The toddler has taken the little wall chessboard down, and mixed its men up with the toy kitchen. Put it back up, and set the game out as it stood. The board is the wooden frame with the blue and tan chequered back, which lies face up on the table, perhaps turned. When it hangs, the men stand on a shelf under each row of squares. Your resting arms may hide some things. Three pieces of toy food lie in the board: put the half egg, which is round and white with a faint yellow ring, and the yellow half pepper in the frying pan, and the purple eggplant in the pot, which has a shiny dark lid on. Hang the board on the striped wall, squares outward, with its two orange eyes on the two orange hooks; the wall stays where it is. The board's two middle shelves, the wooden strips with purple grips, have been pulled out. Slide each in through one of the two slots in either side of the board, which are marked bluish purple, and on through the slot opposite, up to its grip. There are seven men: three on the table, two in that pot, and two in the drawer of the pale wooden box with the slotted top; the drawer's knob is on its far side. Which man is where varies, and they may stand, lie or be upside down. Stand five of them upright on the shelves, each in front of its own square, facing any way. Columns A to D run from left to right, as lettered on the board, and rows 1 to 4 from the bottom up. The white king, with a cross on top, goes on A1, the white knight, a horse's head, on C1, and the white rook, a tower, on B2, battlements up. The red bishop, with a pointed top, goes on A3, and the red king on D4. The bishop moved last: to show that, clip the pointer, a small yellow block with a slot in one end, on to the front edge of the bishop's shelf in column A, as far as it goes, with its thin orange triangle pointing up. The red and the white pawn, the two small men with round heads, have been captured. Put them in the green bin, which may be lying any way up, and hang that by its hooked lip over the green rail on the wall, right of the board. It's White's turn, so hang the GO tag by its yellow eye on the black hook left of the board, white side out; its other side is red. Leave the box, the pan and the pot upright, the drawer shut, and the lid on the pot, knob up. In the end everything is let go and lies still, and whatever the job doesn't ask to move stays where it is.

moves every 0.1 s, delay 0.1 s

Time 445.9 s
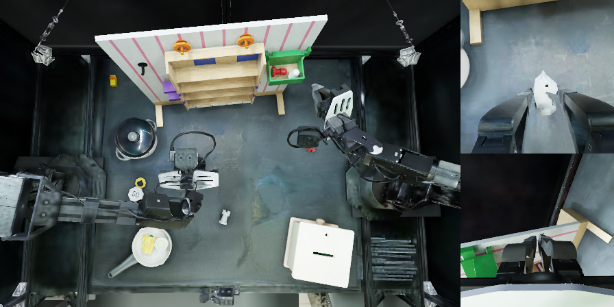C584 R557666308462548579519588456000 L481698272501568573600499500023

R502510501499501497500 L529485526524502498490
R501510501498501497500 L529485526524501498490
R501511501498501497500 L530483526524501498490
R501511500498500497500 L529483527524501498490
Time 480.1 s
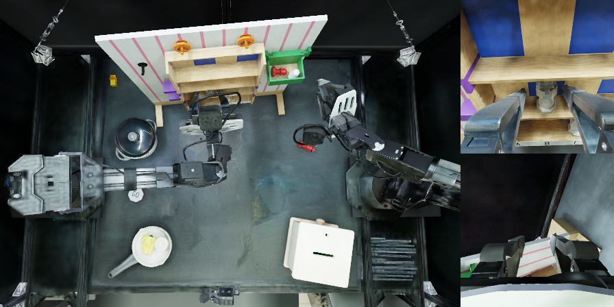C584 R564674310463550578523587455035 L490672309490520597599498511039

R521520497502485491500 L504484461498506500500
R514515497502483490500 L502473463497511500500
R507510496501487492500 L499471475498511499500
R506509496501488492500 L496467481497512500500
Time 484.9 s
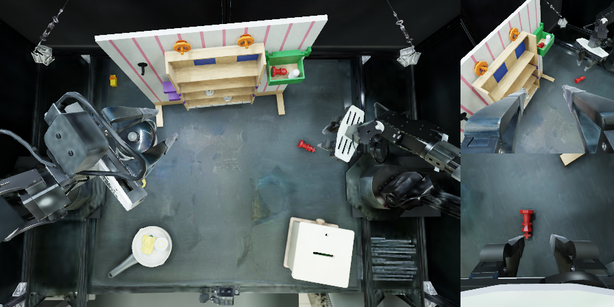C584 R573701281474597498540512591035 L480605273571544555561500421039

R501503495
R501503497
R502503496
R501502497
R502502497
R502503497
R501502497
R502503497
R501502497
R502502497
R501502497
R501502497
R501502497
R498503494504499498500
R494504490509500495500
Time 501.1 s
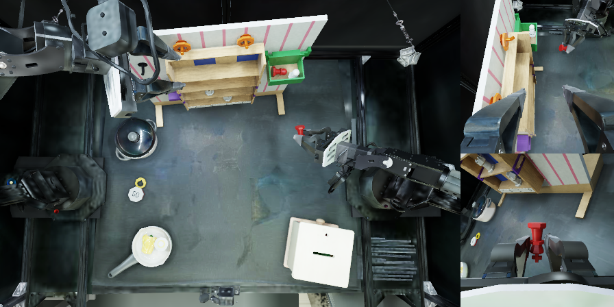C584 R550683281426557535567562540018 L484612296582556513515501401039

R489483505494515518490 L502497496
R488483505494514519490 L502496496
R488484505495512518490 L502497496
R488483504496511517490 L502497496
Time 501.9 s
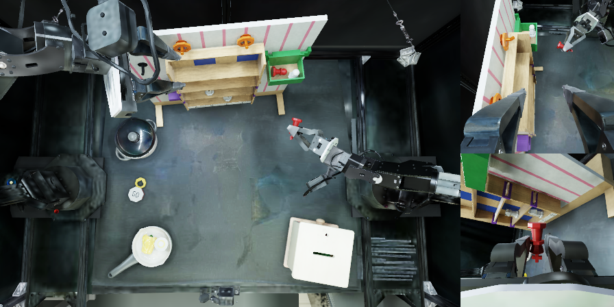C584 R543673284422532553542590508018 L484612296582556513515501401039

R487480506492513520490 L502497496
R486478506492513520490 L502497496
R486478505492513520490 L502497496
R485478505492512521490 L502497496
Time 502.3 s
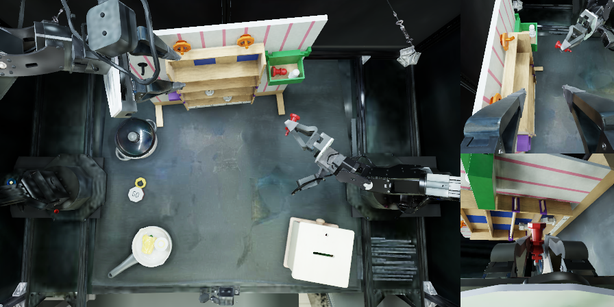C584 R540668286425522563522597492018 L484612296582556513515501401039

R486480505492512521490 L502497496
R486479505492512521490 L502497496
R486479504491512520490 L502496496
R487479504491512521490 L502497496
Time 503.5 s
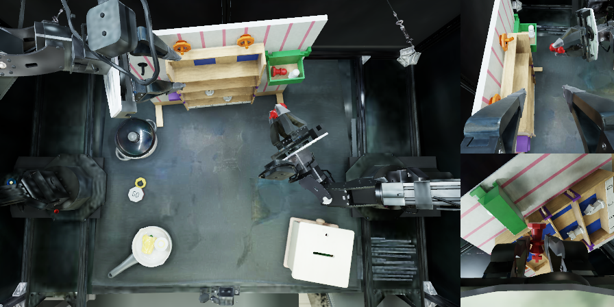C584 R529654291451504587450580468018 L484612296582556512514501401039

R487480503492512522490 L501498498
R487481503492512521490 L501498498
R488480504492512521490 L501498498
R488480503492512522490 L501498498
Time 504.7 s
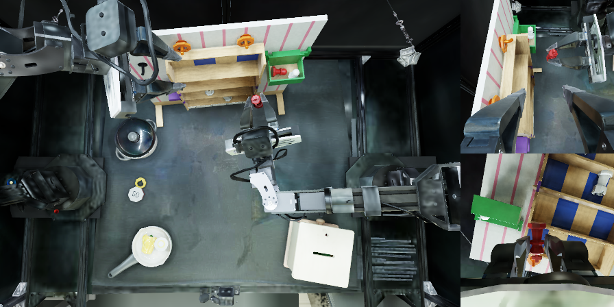C584 R517642295491513599403522488018 L485612295582556512514501401039

R491479508494516520490
R494483506496510514490
R497486508498506509490
R499488511500503507490
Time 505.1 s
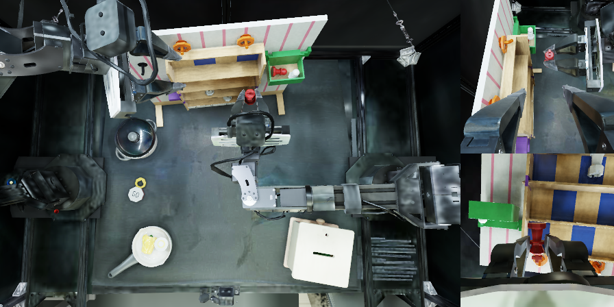C584 R514640296502519598400508500018 L485611295582555512514501401039

R500488512501503506490
R500487512501503506490
R499488510501502505490
R499488510500502505490
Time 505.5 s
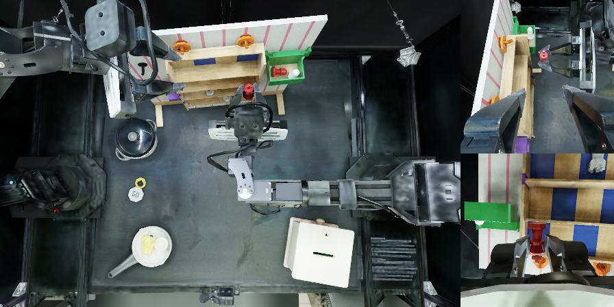C584 R514640300504519598400506503018 L485611295582555512514501401039

R500488510500502505490
R500487509501501505490
R501488506501501504490
R501489504501501504490
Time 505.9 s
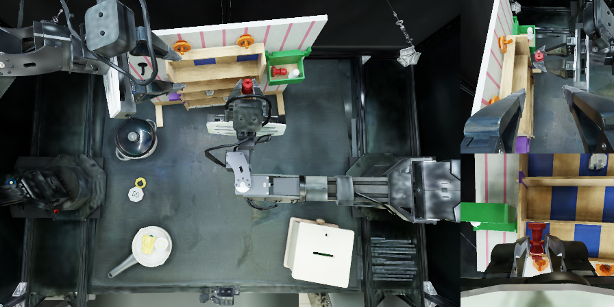C584 R513640302505520598400504504018 L485611295582555512514501401039

R501488502501501504490
R502487502502500504490
R501488502502500504490
R502488502502500503490
R502488503502501503490
R502488502501501503490
R502489502501501503490
R502488502502500504490
R502488502502500503490
R501488502502500503490
R502488502502500503490
R502488502502500503490
R502488502502501503490
R503489503501501503490
R502488502501500503490
R502488502502500503490
R502488503502501503490
R502488502502501503490
R502487506502500503490
R502487509502500503490
R502486512503500503490
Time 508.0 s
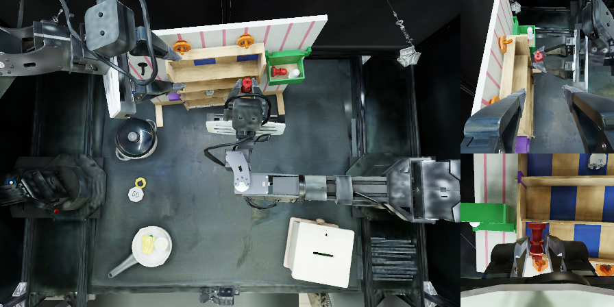C584 R513640302505520598400504504018 L485611295582555512514501401039

R503486512503501503490
R503485512503501503490
R502486511503500503490
R502486509503500503490
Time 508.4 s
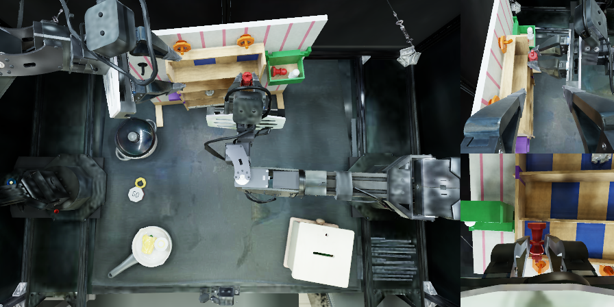C584 R513639306505519598400503504018 L485611295582555512514501401039

R502487506502500503490
R502487504502500503490
R502488503502500503490
R502488503502501503490
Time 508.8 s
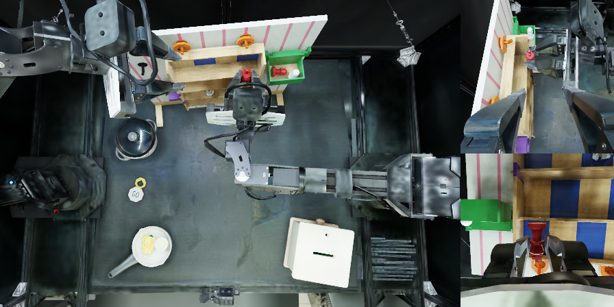C584 R513639306504519598400503504018 L485611295582555512514501401039

R503488503502501503490
R503488503502501503490
R502487503502500503490
R502487503502500503490
R503487503502501503490
R503487503502501503490
R503487503502501503490
R502488503502500503490
R503488503502500503490
R503489503502501503490
R503490503502501503490
R503492503502501503490
R503494503502501503490
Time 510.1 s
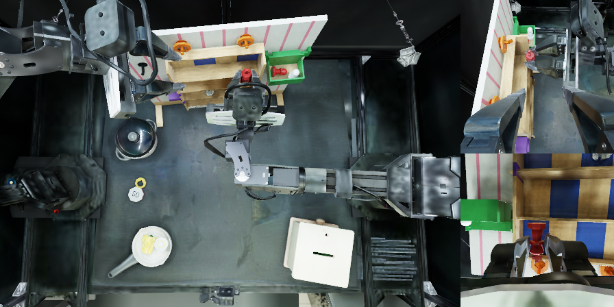C584 R513639306504519598400503504018 L485611295582555512514501401039

R503494503
R503493503
R503491503
R503490503
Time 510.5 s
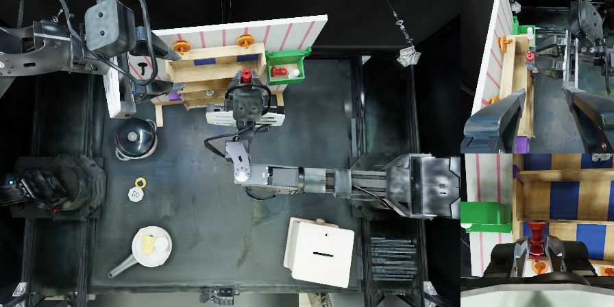C584 R513640306504519598400502504018 L485611295582555512514501401039

R503490503
R503490503
R503491503
R503490503
R503492502
R502493501
R501494500
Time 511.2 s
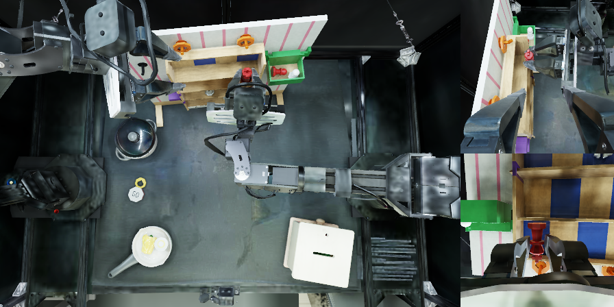C584 R513639307505517598400502505018 L485611295582555512514501401039

R501494500
R502495500
R502495500
R501494500
R501494500
R502495500
R502494500
R502495500
R502495500
R500495504
R500496508
R500496510
R500495511
R499495510
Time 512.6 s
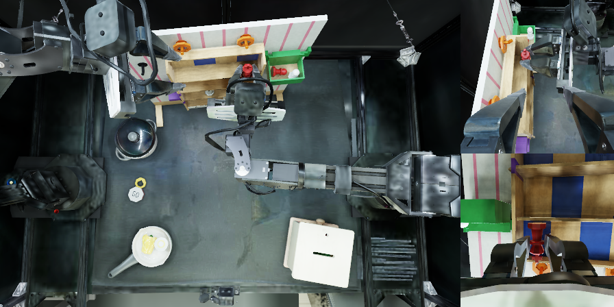C584 R514639310505517598400501505018 L485611295582555512514501401039

R498496509
R497496508
R497497509
R498496507
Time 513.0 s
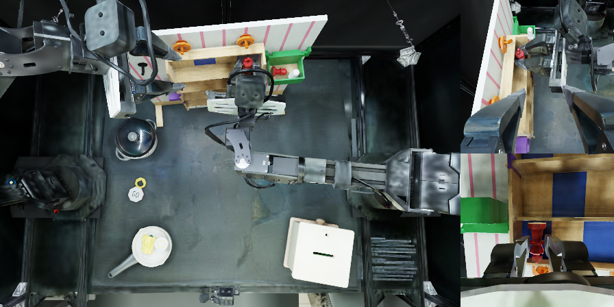C584 R513639313505517598400500505018 L485611295582555512514501401039

R498497504
R498497501
R498497500
R498497500
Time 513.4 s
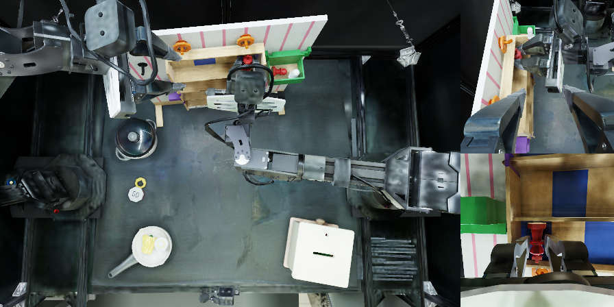C584 R513638314505517598400500505018 L485611295582555512514501401039

R498496500
R498497500
R498496500
R498496500
R498496500
R498497500
R498497500
R498498500
R498498500
R499498500
R499498500
R499498500
R499498500
R499498500
R499497500
hold
R499498500
R499499500
R499501500
R499501500500499500514
R499500500500499500509
R500500500500500500507
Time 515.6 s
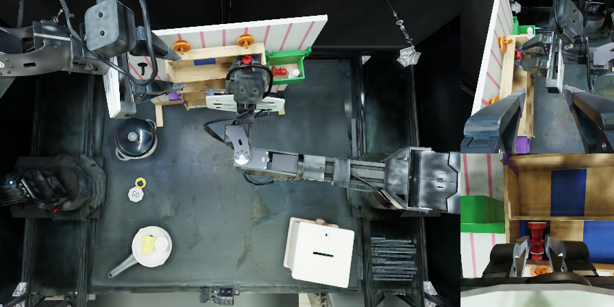C584 R513638314504517598400500504027 L485611295582555512514501401039

hold
hold
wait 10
R500499492
R501498485
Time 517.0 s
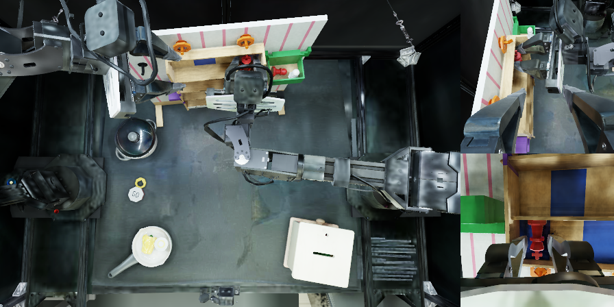C584 R513638314505517598400500505027 L485611295582555512514501401039

R501497472
R501496461
R504489458499493499500
R509482461499488498500
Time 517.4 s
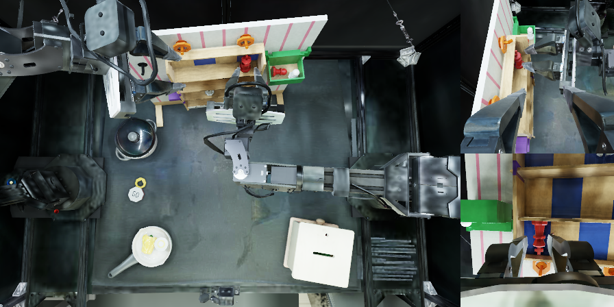C584 R513639304504517598400503504027 L485611295582555512514501401039

R514479470499483496500
R515481475499479494500
R515484478499478494514
R515487478499478494514
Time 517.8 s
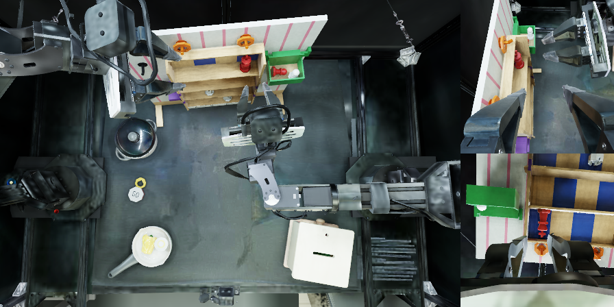C584 R518633295484519597402510482032 L485611295582555512514501401039

R514491478499477493508
R513493478499477493500
R513495478499477493500
R513498476498477492500
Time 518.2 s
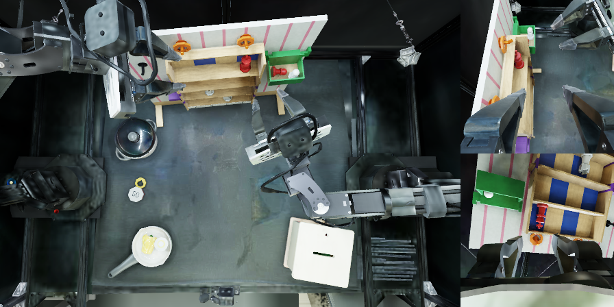C584 R524629289461522590411518457039 L485611295582555512514501401039

R512500476498478493500
R511502476498477493500
R512504476498477492500
R512506476498477492500
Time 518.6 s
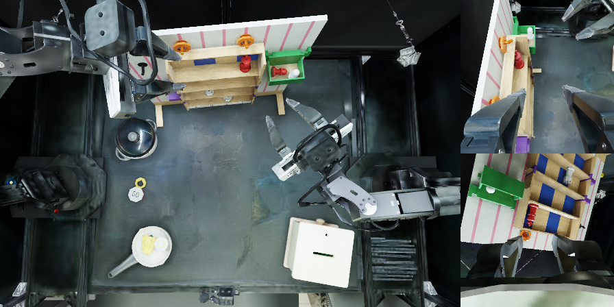C584 R529629282442528576428526436039 L485611295582555512514501401039

R512508476498478493500
R511510477497478493500
R511512477497478492500
R512513479497478492500
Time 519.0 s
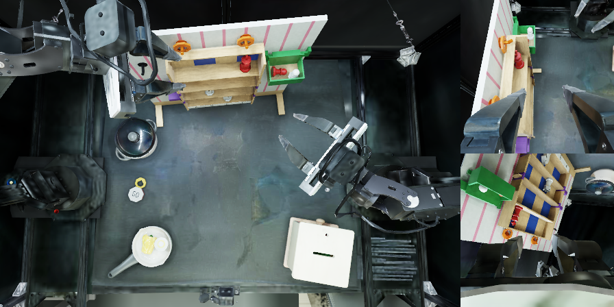C584 R534630274426535558451532419039 L485611295582555512514501401039

R512514478497478493500
R512516478496479493500
R511517477496479493500
R511518477495479492500
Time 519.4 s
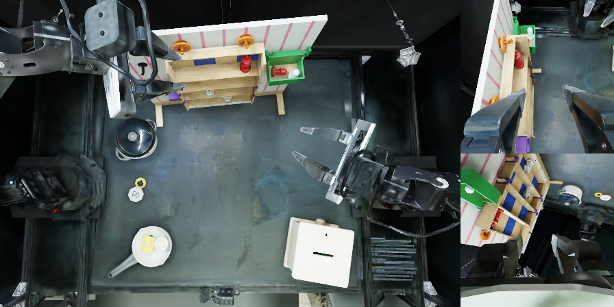C584 R540634268418543537478536409039 L485611295582555512514501401039

R510519476494479493500
R511521477493480493500
R510521476493480493500
R511523476493480493500
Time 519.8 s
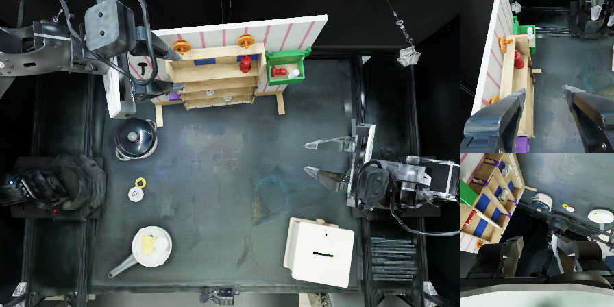C584 R545640261416552514507537407039 L485611295582555512514501401039

R510524476493480493500
R511525476493481492500
R511526476493480492500
R511527476493480492500
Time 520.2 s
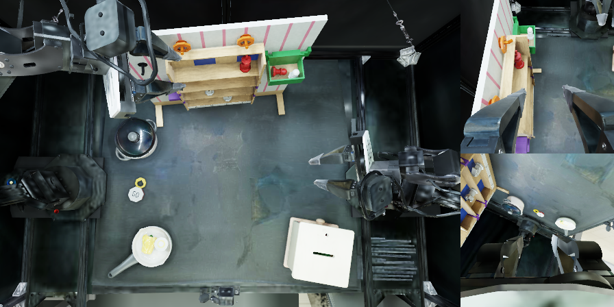C584 R550648253421561492534534412039 L485611295582555512514501401039

R512529478493480492500
R512530477494480491500
R512532478494480491500
R512533478494479491500
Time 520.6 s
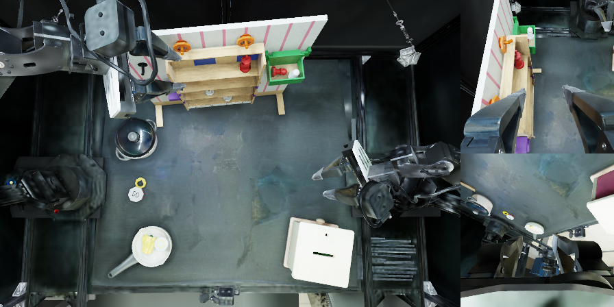C584 R556658246432568472559528424039 L485611295582555512514501401039

R512534479494480491500
R512535478494480491500
R512536478494480491500
R513537478495480491500
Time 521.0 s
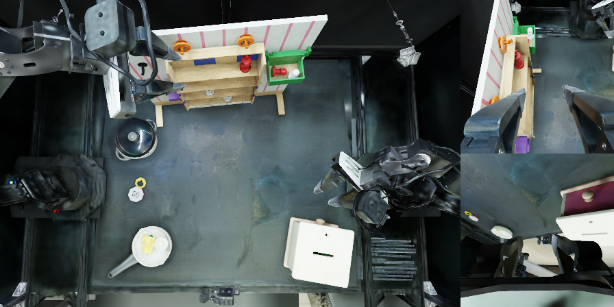C584 R561670240448573456578520441039 L485611295582555512514501401039

R508526482495487493500
R508525482495487493500
R510531481496484493500
R509526484496487494500
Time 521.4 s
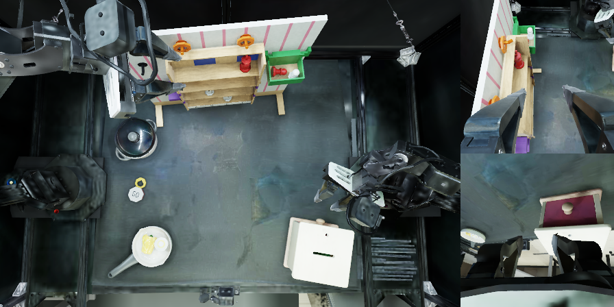C584 R565679235463576447589513457039 L485611295582555512514501401039

R508525485496488494500
R508525485497488494500
R508526485497488494500
R507521487497491495500
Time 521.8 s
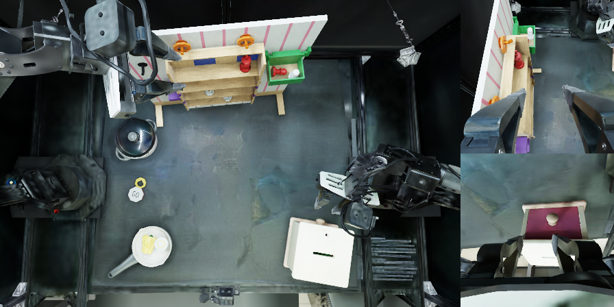C584 R568688231476577442595507470039 L485611295582555512514501401039

R505518489497494496500
R504515491497495496500
R504514491497496496500
R503512491497496497500
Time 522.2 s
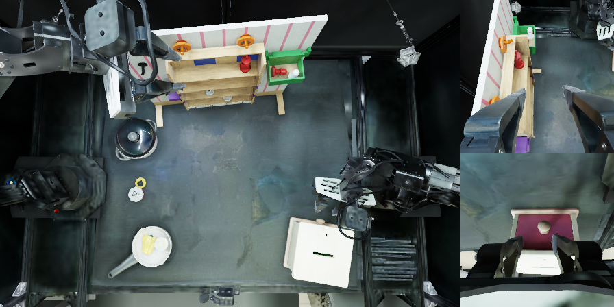C584 R570693230482578440597504477039 L485611295582555512514501401039

R503511492497496497500
R503509492497497497500
R503509492497498497500
R502508493497498498500
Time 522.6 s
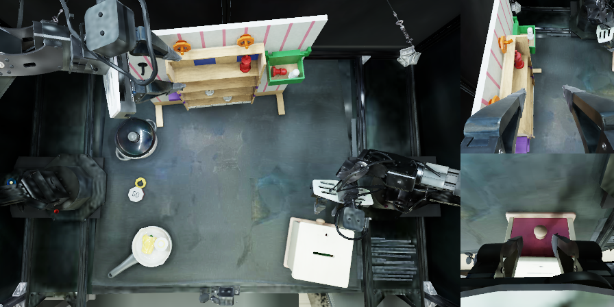C584 R571696229486578439598503481039 L485611295582555512514501401039

R502506493497499498500
R502504494497499498500
R501503494497500498500
R500502494497500499500
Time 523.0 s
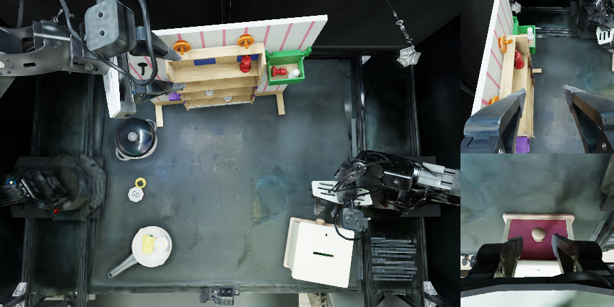C584 R571697228488578439598502483039 L485611295582555512514501401039

R501502495497500499500
R501502495497500498500
R501502495497500498500
R500501495497501498500
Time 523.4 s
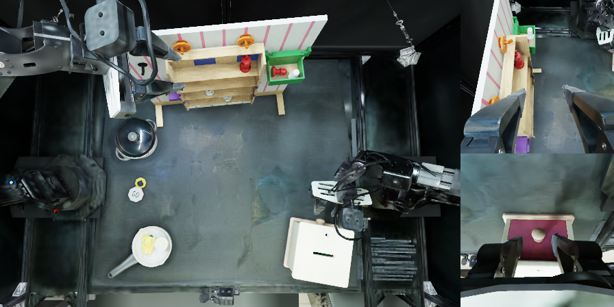C584 R571697228488578439599502483039 L485611295582555512514501401039

R501501495497500498500
R501501495497500498500
R500501495
R500501495
R500501495
R500501496
R500501495
R500501496
R500501495
R500501495
R500501495
R498507490
R497513485497501499500
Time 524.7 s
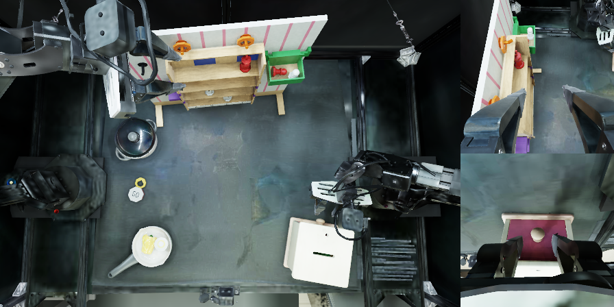C584 R571698228488578438599502483039 L485611295582555512514501401039

R499511486497501499500
R499511487
R499511488498501498500
R500512487498500498500
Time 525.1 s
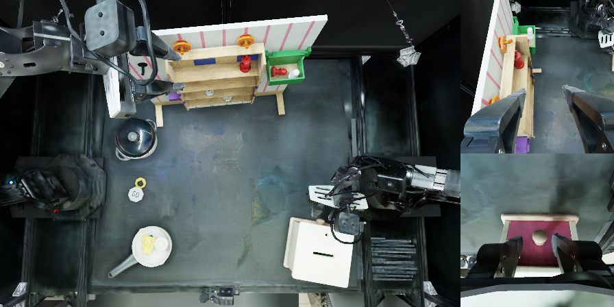C584 R570701225487578438598503482039 L485611295582555512514501401039

R501508490
R501507490497501498500
R501508490497501498500
R501509490498501498500
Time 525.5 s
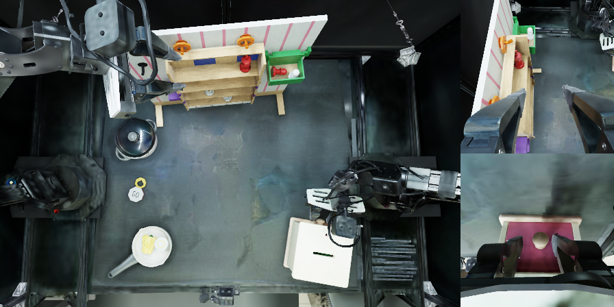C584 R569703222487577438598503482039 L485611295582555512514501401039

R501509490
R501508490
R502506492498500498500
R503504494498500498500
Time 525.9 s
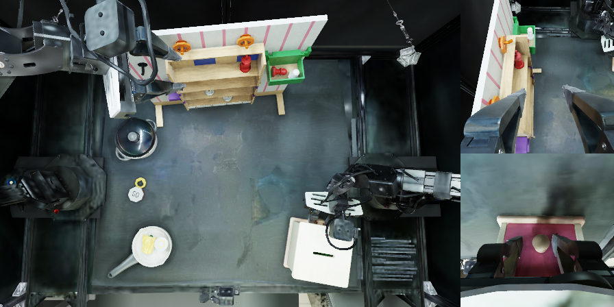C584 R569705221487578438598503482039 L485611295582555512514501401039

R503503495498500498500
R503502496498501498500
R503503496498501498500
R503503496498501498500
R502502496
R502502496498500498500
R503502496498500498500
R502502496
R502502496498501498500
R502502496498501498500
R502502496
R503503495
R503503494
R503503494498500498461
